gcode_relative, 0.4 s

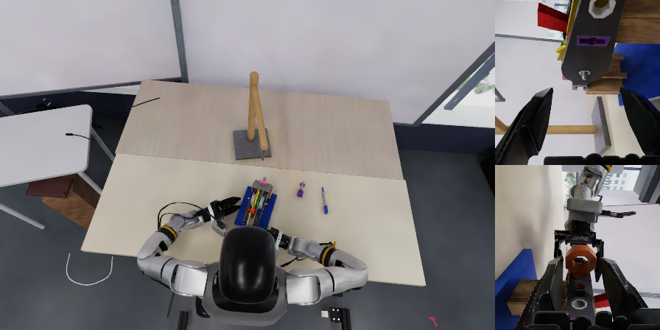R 191 -5 86, 28 96 0, -3 1 100, 35. L 284 47 86, 44 -90 -2, -4 0 -100, 63. Camera -91 8 1041, 49 1 -87, 7 -100 2

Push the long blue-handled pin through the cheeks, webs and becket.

T1 G91 G1 X-9.0 Y-44.5 Z4.3 A2.8 B3.8 C-3.6 S40.8
T2 G91 G1 X0.0 Y0.0 Z0.0 A0.0 B0.0 C0.0 S63.0
